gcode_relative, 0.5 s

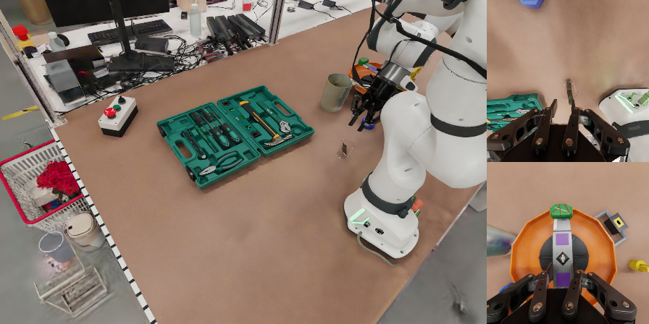R 342 -66 121, 25 -2 -97, -5 -100 0, 44. L 223 333 123, -4 47 -88, -99 11 10, 35. Camera -51 1145 757, 46 -46 -76, -63 -77 8

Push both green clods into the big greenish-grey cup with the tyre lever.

T1 G91 G1 X0.3 Y0.3 Z0.2 A0.0 B0.0 C0.0 S4.5
T2 G91 G1 X-7.4 Y22.4 Z-3.8 A5.4 B-4.1 C3.8 S35.2
